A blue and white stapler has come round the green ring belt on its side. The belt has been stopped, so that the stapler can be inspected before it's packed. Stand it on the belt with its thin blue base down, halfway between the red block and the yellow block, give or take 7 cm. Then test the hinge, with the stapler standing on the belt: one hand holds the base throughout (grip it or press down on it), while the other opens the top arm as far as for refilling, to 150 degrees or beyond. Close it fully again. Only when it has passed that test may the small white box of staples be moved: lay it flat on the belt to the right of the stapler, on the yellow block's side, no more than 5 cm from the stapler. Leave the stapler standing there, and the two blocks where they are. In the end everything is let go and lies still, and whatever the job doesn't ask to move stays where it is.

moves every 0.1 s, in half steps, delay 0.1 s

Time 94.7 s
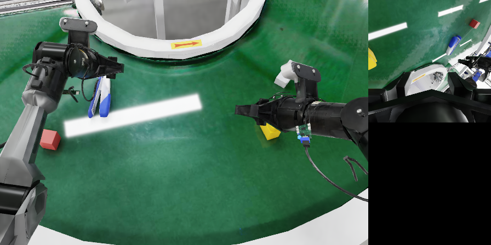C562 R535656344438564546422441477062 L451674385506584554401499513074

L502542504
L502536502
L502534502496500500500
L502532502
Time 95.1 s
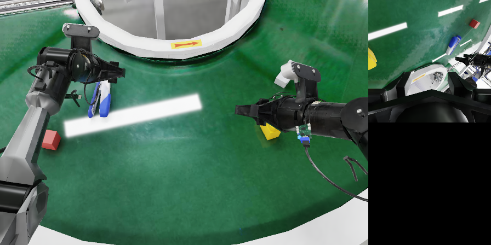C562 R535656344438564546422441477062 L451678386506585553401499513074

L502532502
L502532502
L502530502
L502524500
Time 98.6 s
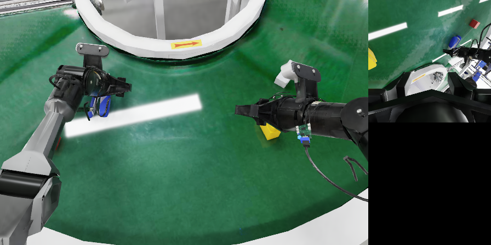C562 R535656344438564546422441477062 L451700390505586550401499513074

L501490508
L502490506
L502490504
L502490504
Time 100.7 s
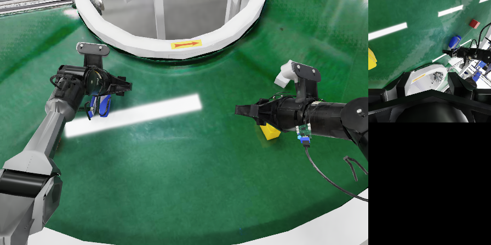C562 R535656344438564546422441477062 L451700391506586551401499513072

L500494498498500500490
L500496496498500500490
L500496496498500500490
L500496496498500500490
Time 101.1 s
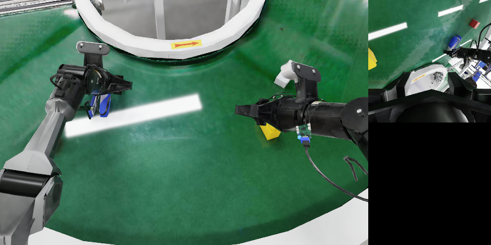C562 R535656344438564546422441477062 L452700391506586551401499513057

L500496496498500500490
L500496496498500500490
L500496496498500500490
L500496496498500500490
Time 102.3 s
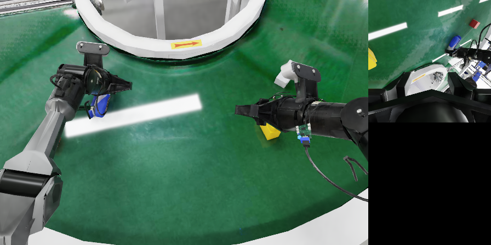C562 R535656344438564546422441477062 L452700391506586551401499513030

L500496500500500500505
hold
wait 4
R493504510498498504500 L500486494
R487508519496496506500 L503474488
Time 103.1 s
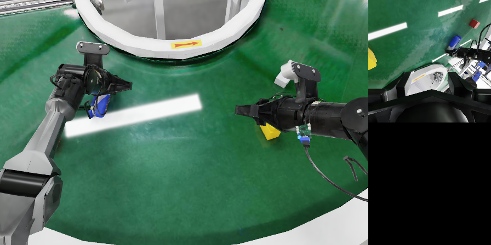C562 R535656344438564546422441477062 L452700391506586550401499513030

R471518542493492514500 L506452480
R461528559489488517500 L508430475
R468522548491490515500 L507438483
R466524548493488517500 L521444492507494492500
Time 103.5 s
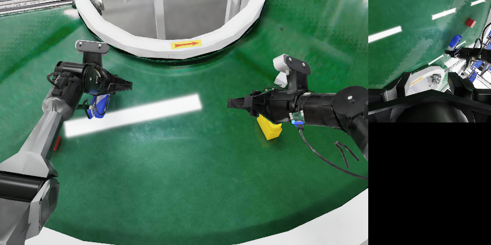C562 R531660350433562541427435478062 L453693387506587549401499514030

R462526551492488521500 L535452495507488486500
R467518540495488518500 L530468496505488488500
R474510528495490514500 L548472504505482482500
R479502518497492512500 L564474509508476477500
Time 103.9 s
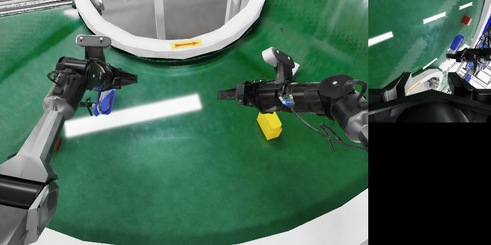C562 R527666358426558535434428478062 L458687386508586551400505508030

R481494511499492510500 L553476512508480479500
R486490503501494508500 L563476515510478477500
R490486497502494506500 L567476517510476473500
R490482495502494504500 L555478518510478477500
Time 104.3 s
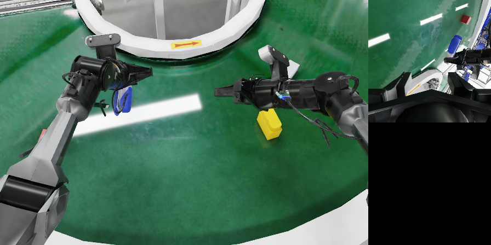C562 R525668361424556533436426479062 L468684386512584553401516495030

R490482493502494504500 L563474515510478473500
R492482493502494504500 L569470515512476471500
R493484491502494504500 L555472516512480475500
R493484491502496504500 L563468515512480473500
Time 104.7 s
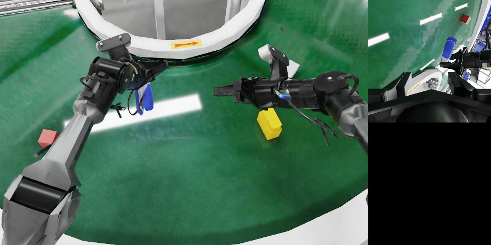C562 R525668361424556533436426478062 L477683386515582555405528484030

R493484491502496504500 L569466513512480469500
R493484491500496504500 L555468514512482473500
R493486491500496504500 L563466511510482471500
R493486491500496504500 L566464509510480469500
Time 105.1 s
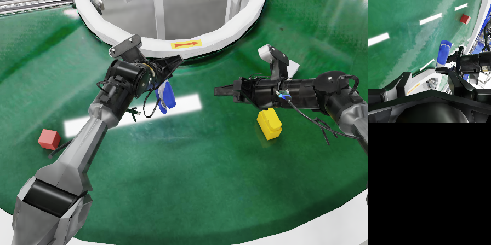C562 R525668361424556533436426478062 L489681385520579558414543472030

R493486491500496504500 L557464510510482473500
R493486491500496504500 L554466508510484475500
R493486491500496504500 L547466510510488477500
R492486493 L539468509510488479500
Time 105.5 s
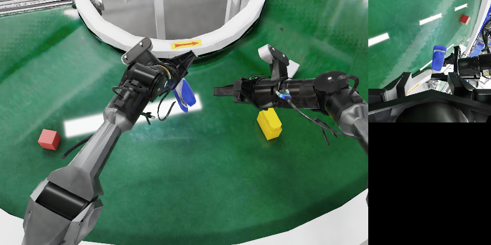C562 R525668361424555533437426478062 L498679384524577559423552464030

R494488496 L533468511511490483500
R496488498 L529468512511492485500
R496488500 L521468516513496489500
R498488500 L517470515513496489500
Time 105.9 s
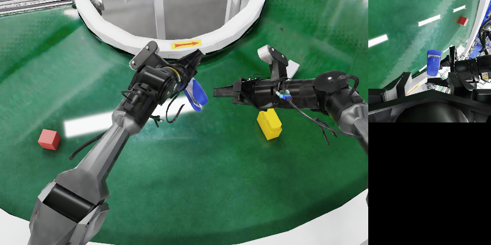C562 R525667360423555532437425478062 L504678382527575560430558458030

R498488500 L515470513513496489500
R498490500 L519470513511496489500
R498490500 L521470512511496489500
R498490500 L519470511511496491500
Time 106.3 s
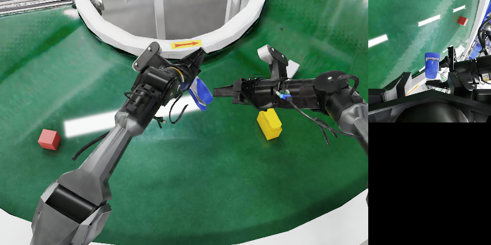C562 R525667360423555532438425478062 L506677382528574561434561457030

R498490500 L511474511511498493500
R498490500 L505476512510498497500
R498490500 L501478514510500497500
R498492500 L499476514512500497500
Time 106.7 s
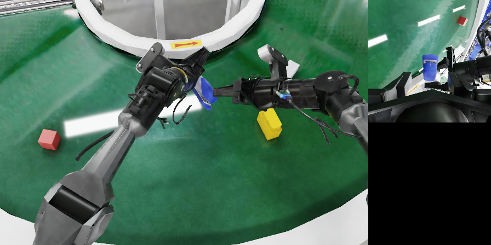C562 R524667360423555532438425478062 L508677382529573562436563456030

R498494500 L499476514512500499500
R500496500 L499476514512500499500
R500496500 L501470514512500497500
R500496500 L501470514512500497500
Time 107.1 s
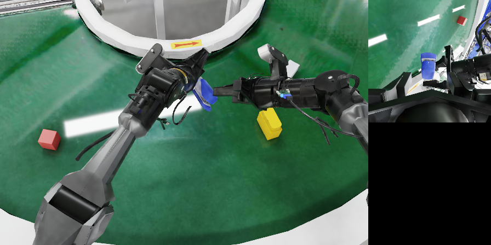C562 R524666360422554532438425477062 L508678382529574561436562455030

L501472514512500497500
L501472514512500497500
L501472514512500497500
L501472514512500497500
L501470514512500497500
L501474512510500497500
L499478510508500499500
L499482508506500498500
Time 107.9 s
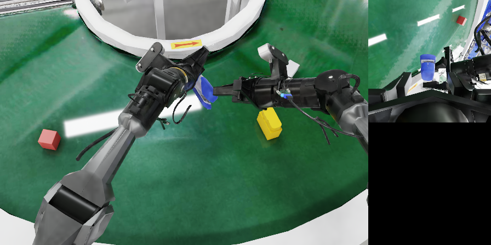C562 R524666360422554532438425477062 L508676383529572563436564457030

L499482508506500498500
L499482508506500498500
L499480508506500498500
L499482508506500498500
L500486506
L500490506
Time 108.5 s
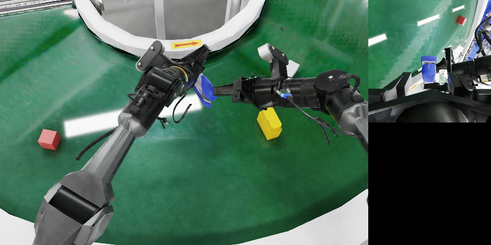C562 R524666360422554532438425477062 L508675383530571564437565457030

L500490506
L500490504
L498494504
L498494504
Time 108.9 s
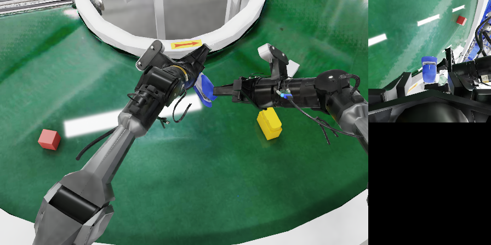C562 R524666360422554532438425477062 L508675383530571564437565458030

L500494504
L500494504
L500494504
L500494504
L500494504
L500494504
L500494504
L500494504
L500494502
R494504502 L500494502
R490506503 L500496502
R479516508502502502500 L500496502
R469524512504504502500 L500496502
R463534515504506502500 L500496502
R463540513 L500496502
R471538510500504500500 L500496502
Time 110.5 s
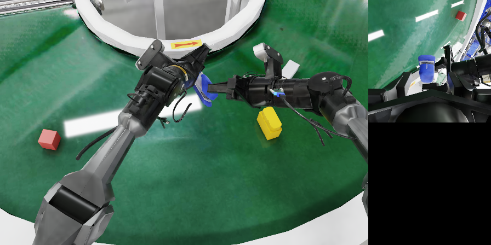C562 R520667362422551535439424476062 L508675384530571564437565458030

R475534506 L500496502
R479530506500504498500 L500496502
R480528502 L500496502
R482528501 L500496502
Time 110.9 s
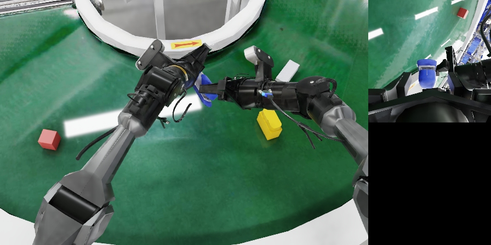C562 R517670364422550537440424477062 L508675384530571564437565458030

R484526499
R484526501498500498500
R482526501
R486522499
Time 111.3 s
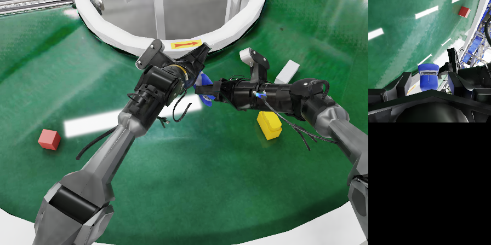C562 R515672365423551538439423479062 L508674384530570565437565458030

R490516497
R494512498
R494512496
R494512496
R494512496
R494512496
R494512496
R494510496
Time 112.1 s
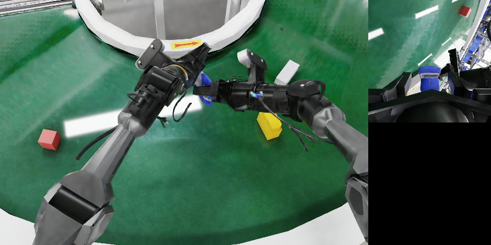C562 R514673365423551538439423479062 L508674384530570565437565458030

R496508498
R498506498
R500506498
R500504498
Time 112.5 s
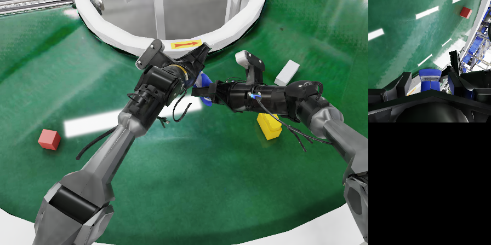C562 R513674365423551538439424478062 L508674384530570565437565458030

R500504498
R500504498
R500504498
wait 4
R500502498500500500460
R500502498500500500460
R500500500502502500460
R500500500500502500466
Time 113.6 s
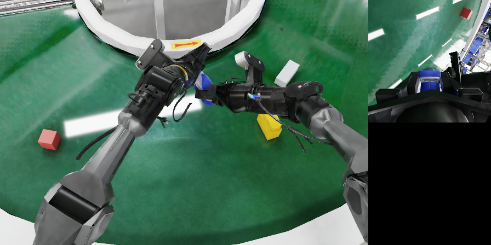C562 R513674364423551538439424478035 L508674384530570565437565458030

R500500500500502500466
R502498500500500500466
R502498500
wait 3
L500500500500500500530
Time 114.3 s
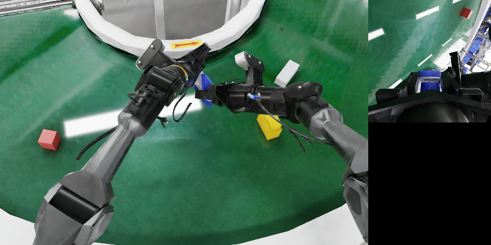C562 R513674364423551538439424478035 L508674384530570565437565458030

L500500500500500500530
R500496502 L498504498500500500519
R500488504 L496510498
R498488504 L496516496
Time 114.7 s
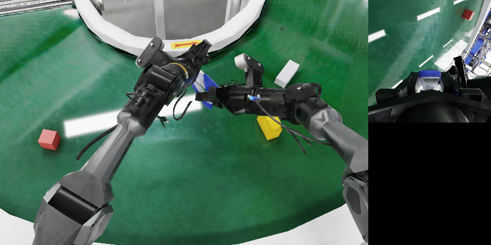C562 R513676364423552537438424479035 L509672384531568566439568460059

R498488504 L496520496496502504500
R500488504 L498522496496502506500
R498488504 L498520496496502506500
R498488504 L498520494494502504500
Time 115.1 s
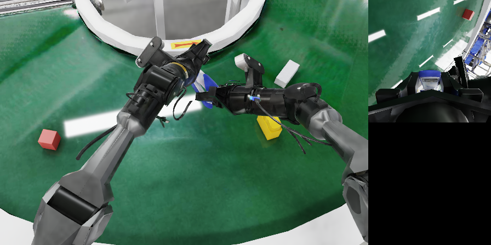C562 R513676364423552537438424479035 L509671384531568567439568460059

R498488504 L496520496494500504500
R498488504 L496520496496502506500
R498488504 L496520496496502506500
R500488504 L498520494496502506500
R498488502 L498520494496502506500
R500490502 L498522496494502504500
R500490502 L496522496494500504500
R498490502 L496522496496500506500
R498492502 L496524494494502506500
R500492502 L496524494494502506500
R498492502 L496524494494502506500
R500492502 L498522494494502506500
R500492502 L496524494494502506500
R500492502 L496524494494502506500
R500492500 L496524494494502506500
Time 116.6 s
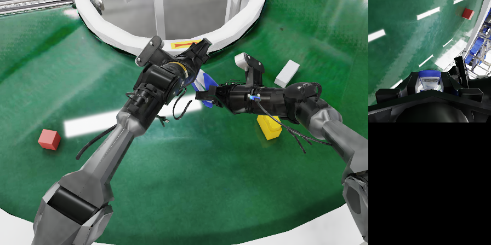C562 R513676364423552538438424479035 L509671385531567567439568460059

R500492500 L498526494494502506500
R500492500 L488516493494502506500
R500492500 L481506490494502506500
R500492500 L463486487494502506500
R500492500 L445468484494502506500
R500494500 L433472483493508512495
R498496500 L431484481492514519495
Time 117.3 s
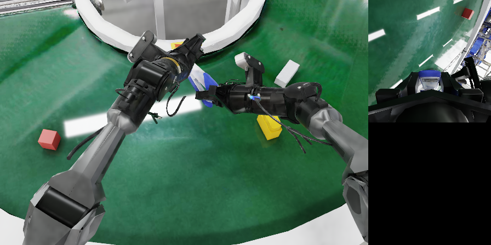C562 R513675364423552538438424479035 L504664384531567567438568461058

R496496500506496498490 L434516473490524529494
R492498497508490497490 L438540469485532535500
R486504495517478491490 L445552464485538535500
R481508492523470486490 L449556462485542535500
